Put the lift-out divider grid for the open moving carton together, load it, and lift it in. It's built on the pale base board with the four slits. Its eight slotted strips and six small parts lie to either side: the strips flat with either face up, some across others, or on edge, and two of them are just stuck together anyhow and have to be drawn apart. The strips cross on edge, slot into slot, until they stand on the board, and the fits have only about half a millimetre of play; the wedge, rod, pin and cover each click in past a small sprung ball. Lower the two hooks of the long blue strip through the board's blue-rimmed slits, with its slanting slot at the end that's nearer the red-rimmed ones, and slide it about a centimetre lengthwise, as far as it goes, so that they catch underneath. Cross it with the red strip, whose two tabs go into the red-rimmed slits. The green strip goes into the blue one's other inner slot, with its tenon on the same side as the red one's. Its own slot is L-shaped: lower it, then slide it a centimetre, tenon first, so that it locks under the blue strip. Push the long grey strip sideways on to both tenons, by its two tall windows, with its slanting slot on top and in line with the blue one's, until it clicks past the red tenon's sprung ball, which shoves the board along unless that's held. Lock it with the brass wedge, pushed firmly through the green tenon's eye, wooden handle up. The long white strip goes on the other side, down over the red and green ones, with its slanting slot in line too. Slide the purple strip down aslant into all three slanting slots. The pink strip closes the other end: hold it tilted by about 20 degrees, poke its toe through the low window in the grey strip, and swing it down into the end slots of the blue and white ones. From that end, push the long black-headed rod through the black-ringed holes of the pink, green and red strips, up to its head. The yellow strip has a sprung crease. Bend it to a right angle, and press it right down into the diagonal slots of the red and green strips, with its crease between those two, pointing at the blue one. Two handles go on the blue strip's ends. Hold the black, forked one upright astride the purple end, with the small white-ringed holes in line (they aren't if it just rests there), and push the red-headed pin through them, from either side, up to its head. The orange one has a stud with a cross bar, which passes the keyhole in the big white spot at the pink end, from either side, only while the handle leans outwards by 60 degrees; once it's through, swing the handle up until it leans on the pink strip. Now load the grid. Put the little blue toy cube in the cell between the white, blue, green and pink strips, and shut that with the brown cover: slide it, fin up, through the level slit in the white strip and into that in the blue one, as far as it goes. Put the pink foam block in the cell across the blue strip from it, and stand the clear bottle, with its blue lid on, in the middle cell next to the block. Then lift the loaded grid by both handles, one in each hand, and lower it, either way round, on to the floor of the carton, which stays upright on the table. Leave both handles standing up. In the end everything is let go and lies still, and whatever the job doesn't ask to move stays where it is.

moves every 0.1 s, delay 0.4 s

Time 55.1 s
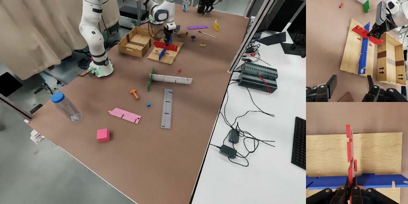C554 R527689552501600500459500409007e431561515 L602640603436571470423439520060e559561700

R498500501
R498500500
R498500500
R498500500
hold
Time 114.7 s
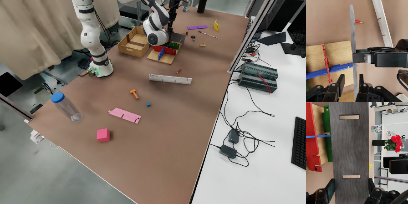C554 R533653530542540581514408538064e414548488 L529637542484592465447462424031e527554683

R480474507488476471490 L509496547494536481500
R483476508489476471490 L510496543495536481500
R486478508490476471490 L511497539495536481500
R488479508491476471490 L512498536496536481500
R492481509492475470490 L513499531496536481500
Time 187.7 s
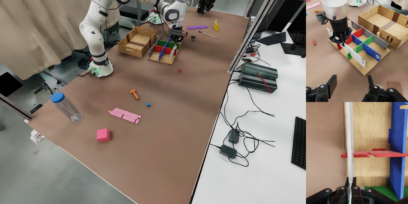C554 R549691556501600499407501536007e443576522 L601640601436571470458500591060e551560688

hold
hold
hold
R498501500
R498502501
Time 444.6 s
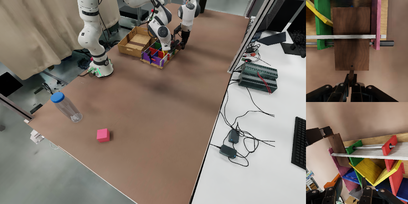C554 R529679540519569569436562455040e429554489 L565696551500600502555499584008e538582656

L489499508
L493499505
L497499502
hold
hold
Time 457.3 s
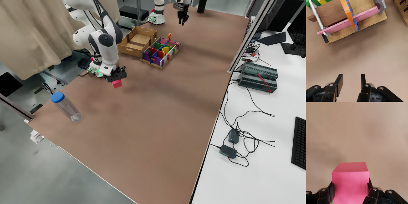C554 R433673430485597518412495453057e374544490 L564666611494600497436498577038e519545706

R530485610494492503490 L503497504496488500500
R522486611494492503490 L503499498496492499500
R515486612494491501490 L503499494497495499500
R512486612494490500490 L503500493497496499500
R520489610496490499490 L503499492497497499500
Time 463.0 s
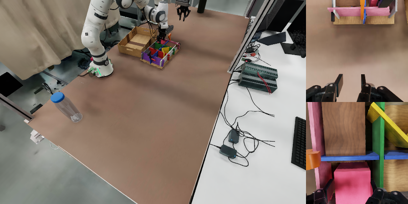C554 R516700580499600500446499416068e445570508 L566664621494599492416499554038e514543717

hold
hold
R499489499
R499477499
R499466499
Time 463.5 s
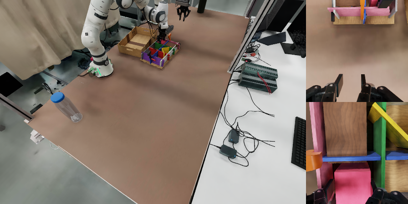C554 R516700581499600500446500416068e445570508 L566664621494599492416499554038e514543717

R498457499
R497463498
R495473496
R494484496
R493492495499499503500
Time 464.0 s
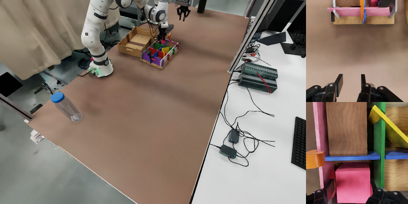C554 R517696581501600501445501416068e444569507 L566664621494599492416499554038e514543717

R493495496499499503500
R493494496500499503500
R495494497
R497494497
R498496498
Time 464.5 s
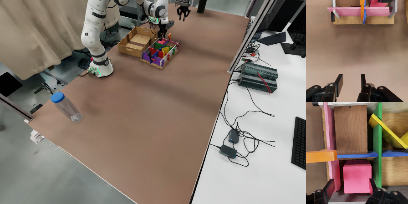C554 R517690581502600501445502417068e441566507 L566664621494599492416499554038e514543717

R498498499
R498500500
hold
hold
hold
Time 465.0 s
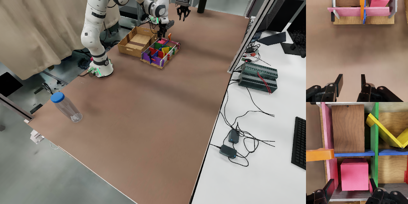C554 R516689581499600501446500416068e441566506 L566664621494599492416500554038e514543717

hold
hold
R480496481496500504521
R459492461493500509521
R442486443492499511519
R435480433492499510510
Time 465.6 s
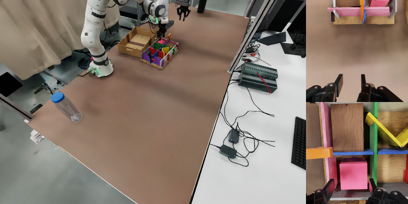C554 R515689581499600501446500416068e439564505 L566663621494599492416500554038e514543717

R433476427494498508500
R431474424495498505500
R432473423497499503500
R432472422497499502500
R443467419498499501500
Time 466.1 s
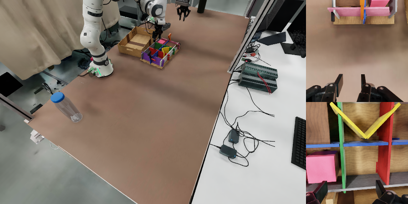C554 R500686566487599494447488416089e431558502 L566663621494599492416500554038e514543717

R454463416499499500500
R476459413501499500500
R493457411503499500500
R504461410505499500500
R509466411506499501500
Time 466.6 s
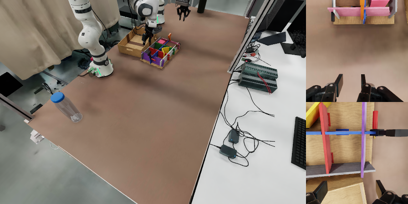C554 R478678539478597492449482416089e404546498 L566663621494599492416500554038e514543717

R507472412507500501500
R504477411506499501500
R499479410506499500500
R495480407505498500500
R488480406504498499500
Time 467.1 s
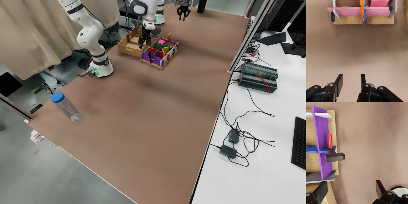C554 R475664504477597497449485415089e384543496 L566663621494599492416499554038e514543717

R483481406504499499500
R475482408503499499500
R470482409503499499500
R462483412503498498500
R456483414503498498500
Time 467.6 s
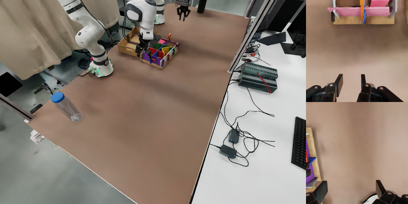C554 R472657468479597509448497415089e380543493 L566663621494599492416500554038e514543717

R448483417502499498500
R443483420502499498500
R437483425501499497500
R432483429501499497500
R426482435500499497500
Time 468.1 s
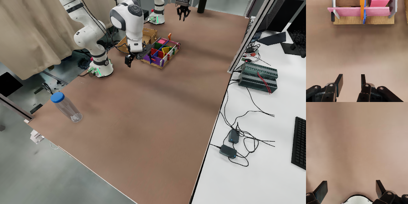C554 R459653439483597517447506415089e377543491 L566663621494599492416500554038e514543717

R422482440500499497500
R418481446500499497500
R415480451499499497500
R412479457498499498500
R409478461498499498500
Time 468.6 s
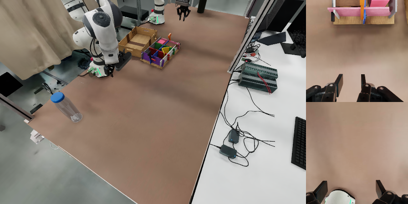C554 R431648413492597522448515416089e372544491 L566663621494599492416499554038e514543717

R407476466497499498500
R405474468496499498500
R405473466494499499500
R406473464492499500500
R414478450487499504500
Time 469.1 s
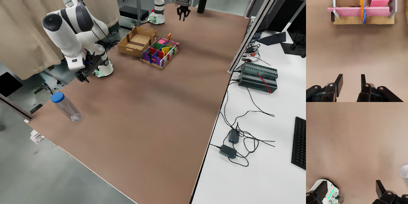C554 R400642399501597523449520416089e366546494 L566663621494599492416499554038e514543717

R421484437482499507500
R439503435484499508500
R453520440488499509500
R468521456494499509500
R480515468498499509500
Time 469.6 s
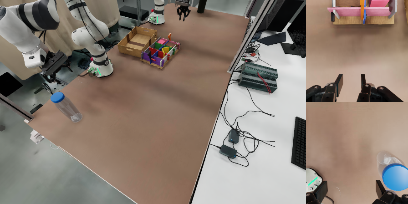C554 R369635387508599511450513414089e362547496 L566663621494599492416499554038e514543717

R488505477499499507500
R491498481498499506500
R491495482498500505500
R491494484498500504500
R492496487499500504500
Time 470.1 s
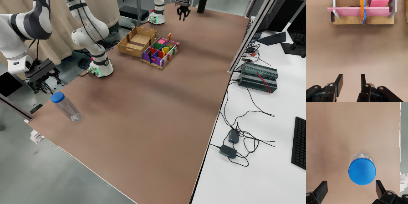C554 R360641376505600502451504413089e364546492 L566664621494599492416499554038e514543717

R493499491499500503500
R495501495
R497501498
R498501501
hold
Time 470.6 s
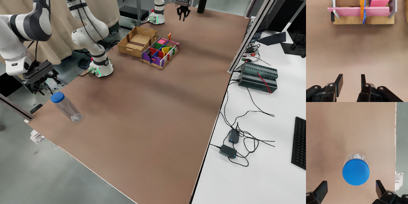C554 R358640372502600500451501413089e366545489 L566664621494599492416499554038e514543717

hold
hold
R501499502
R502499502
R502499502
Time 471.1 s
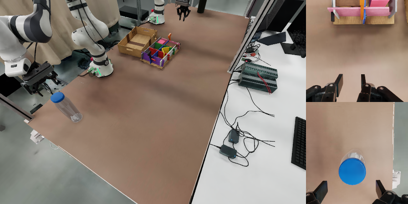C554 R357640371500600500451500413089e367545488 L566664621494599492416499554038e514543717

R502499502
R502500502
R502500502
R502501502
R502501502
R501501501
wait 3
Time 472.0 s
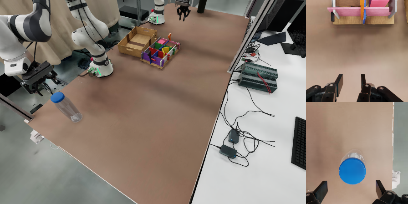C554 R357640371501600500451500413089e366545488 L566664621494599492416499554038e514543717

R501517500
R501534499
R501542499
R499545499
R498536498
R498529497
R498520496
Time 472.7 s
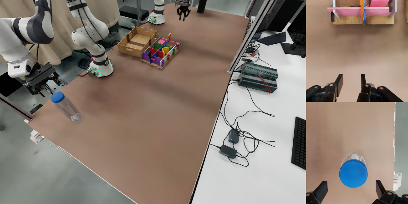C554 R358644372501600499451500413089e366545488 L566664621494599492416499554038e514543717

R499515495
R499510495
R499507496
R499505496
R499504496
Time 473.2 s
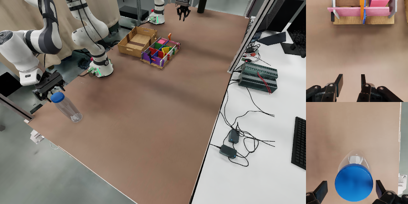C554 R358656373499600500451499413089e368545484 L566664621494599492416499554038e514543717

R499503496
R499503496
R498503496
R498502497
R498500497
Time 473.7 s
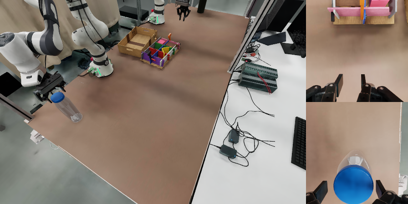C554 R358657372500600499451499413089e369545483 L566664621494599492416499554038e514543717

R499498497
R499498498
R499498500
hold
hold
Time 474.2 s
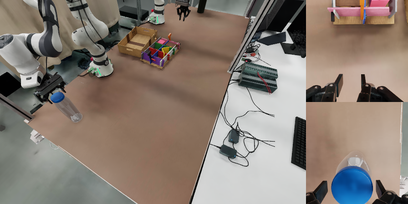C554 R358658372501600500451500413089e370545482 L566664621494599492416499554038e514543717

R500499502
R501499502
R501499502
R501499502
R501499502
R501499502
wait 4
R501499500500500500460
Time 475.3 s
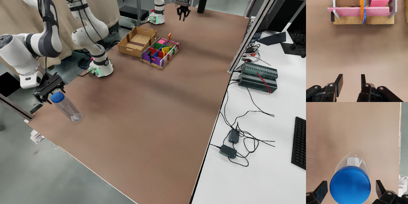C554 R358658371500600500451500413089e370545481 L566664621494599492416499554038e514543717

R500499500500500500460
R500500500501500500460
R500500500501500500460
R500501500500500501460
R500501499500500501460
R500501499500500501460
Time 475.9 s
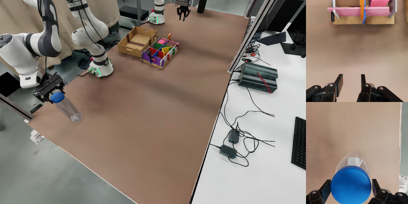C554 R358657371501600500451500413073e370545482 L566664621494599492416499554038e514543717

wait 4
R499490499
R499479499
R505474518502500500490
R510471538504499499490
R522470564508497497490
R531469581511494495490
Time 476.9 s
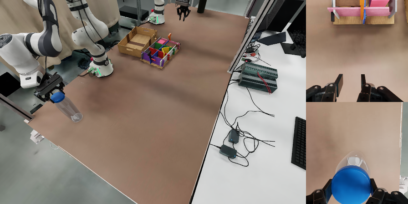C554 R358657371500600501451501413069e370545482 L566664621494599492416499554038e514543717

R545467587510491495490
R553466586508489496490
R564467576505489499490
R571469568503488501490
R580474558501489503490
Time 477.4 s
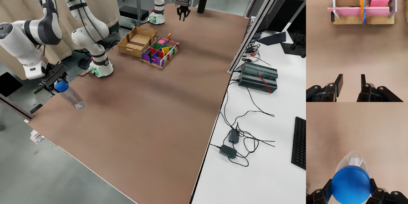C554 R365647388501599514456513411069e364546493 L566664621494599492416499554038e514543717

R588478551501490503490
R591483548500492505490
R590486547500493506490
R586489552498495507490
R582491556497495507490
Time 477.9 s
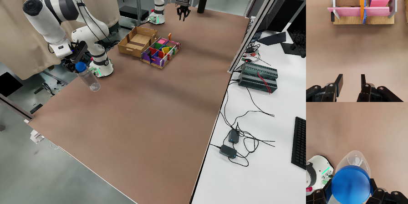C554 R391635413497598522472520406069e357551510 L566664621494599492416499554038e514543717

R575492563496496507490
R570493568496497506490
R562494575495497506490
R556493580494497505490
R546492585494497505490
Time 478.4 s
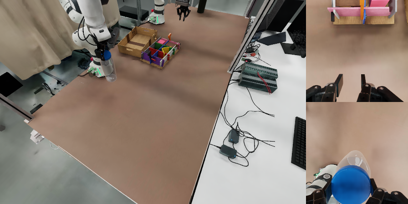C554 R425629433487597518482515403069e357551510 L566664621494599492416499554038e514543717

R540490588493497504490
R530488592493496502490
R523487594492496501490
R516487596492495499490
R511487597493494498490
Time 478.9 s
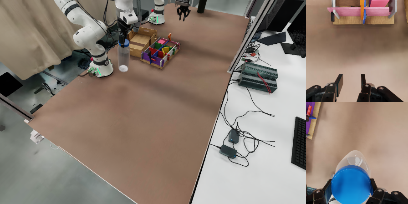C554 R449627463478597508489506401069e357551510 L566664621494599492416499554038e514543717

R512488596495492496490
R516489595496491495490
R532492589499491494490
R549496584501491494490
R568502576504492493490
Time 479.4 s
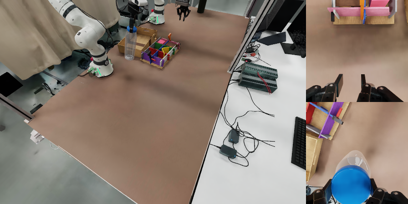C554 R458624505479598495502495400069e355552510 L566664621494599492416499554038e514543717

R580506572507493494490
R584509566510494493490
R585511560511495491490
R578511548508497493490
R569511540504499496490
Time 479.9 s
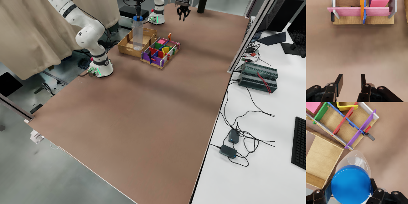C554 R471622537492599491517492402069e363550510 L566664621494599492416499554038e514543717

R552513528
R540514521
R527517511
R518518505
R512512501
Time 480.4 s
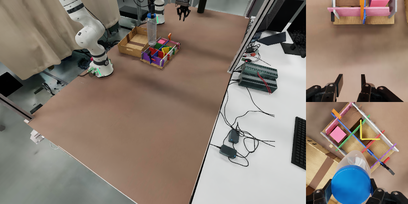C554 R493627555500600499523499403069e384545505 L566664621494599492416499554038e514543717

R508506499499503498490
R507502497499503498490
R507500496499502498490
R507500496499502498490
R507500495499502498490
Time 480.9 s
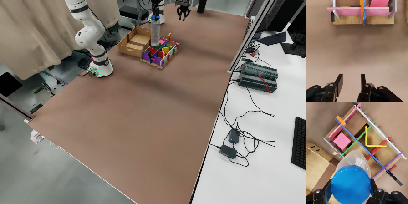C554 R500633560498600501523502403069e397544502 L566664621494599492416499554038e514543717

R506500496
R504500497
R502500499
hold
hold
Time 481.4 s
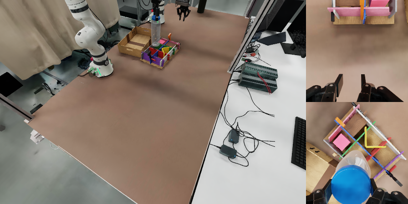C554 R501633559500600501522501402069e397544501 L566664621494599492416499554038e514543717

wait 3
R500506500
R500512500
R499522500
R498531499
R498538499
R497542499
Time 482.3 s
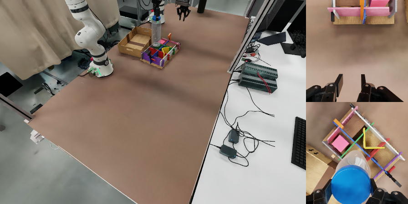C554 R502633559500600501521500402069e398544501 L566664621494599492416499554038e514543717

R497537499
R497532499
R497525499
R497522500
R497515500
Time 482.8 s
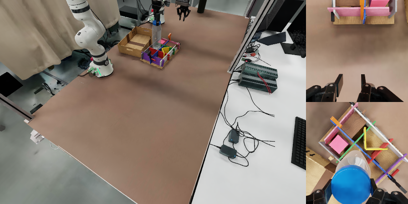C554 R502644559500600501521501402069e401545500 L566664621494599492416499554038e514543717

R497510500
R497505500499500500519
R497503499499500500519
R497503499499500500519
R497502500499500500513
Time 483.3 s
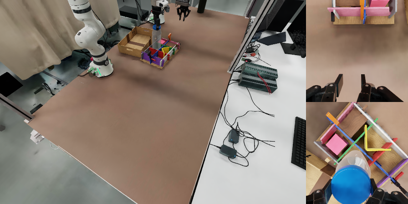C554 R502652559500600501521501402069e405545499 L566664621494599492416500554038e514543717

R497502500500500500505
R497502499
R498502498
R498502498
hold
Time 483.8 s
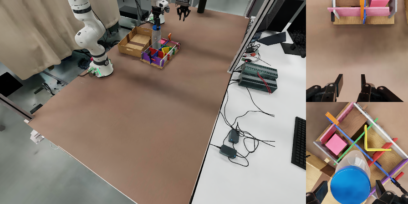C554 R502653559500600501521501402088e406546499 L566664621494599492416500554038e514543717

hold
hold
R499498500
R499487500
R499476500
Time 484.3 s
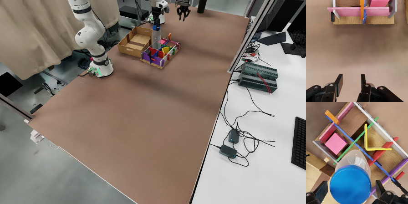C554 R502654559500600501521501402088e405546499 L566664621494599492416500554038e514543717

R499466500
R498459500
R497467500
R496479500
R496490500500498503500
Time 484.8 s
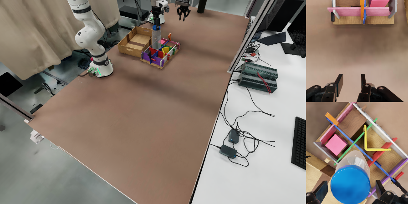C554 R502651559501600501520501402088e404545499 L566664621494599492416500554038e514543717

R496496500500498503500
R497498500500498504500
R497498500501498503500
R499498501501498503500
R500498502
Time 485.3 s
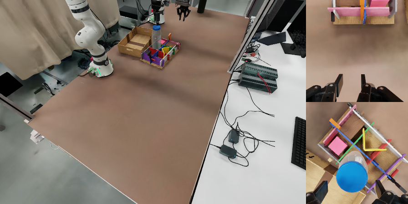C554 R502643559503600500519499402088e399545501 L566664621494599492416500554038e514543717

R500499502
R501500502
R501501502
hold
hold
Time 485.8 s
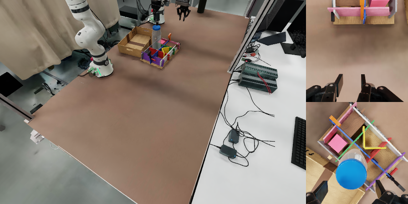C554 R501642558500600500521500402088e399545501 L566664621494599492416500554038e514543717

hold
hold
hold
hold
R497492490502493498460 L489498481499500500500
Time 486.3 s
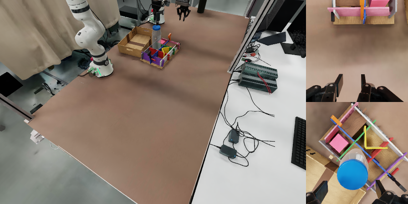C554 R502642559499600501521501402088e400545500 L566664621494599492416500554038e514543717

R494484480504486496460 L478495461498500501500
R489485460505480493460 L463493446
R483489441505477491462 L453493436498499502500
R477501426504476489471 L447498433498499503500
R475510420504477487480 L446502433499499504500
R476520420504477486489 L447510435499499504500
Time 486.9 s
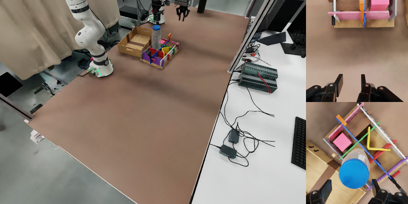C554 R501639557499600507533507406067e396544501 L562662615495599490416501555038e514543715

R477528422504478485500 L449516436499499505500
R477537427503478485500 L461531447499498505500
R477543432503478486500 L472543457499498504500
R474552444503478486500 L486537471500498503500
R472558454504478485500 L494525481501499503500
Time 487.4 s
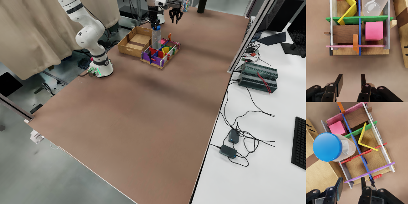C554 R496641533504599515559510420038e380544502 L544660596495599487417503555038e515544708

R474560473502484488500 L498511487
R477559487500491492500 L499503489
R485541496499496495500 L499500491
R493524499499498496500 L499501493
R499510497499499496500 L498502494
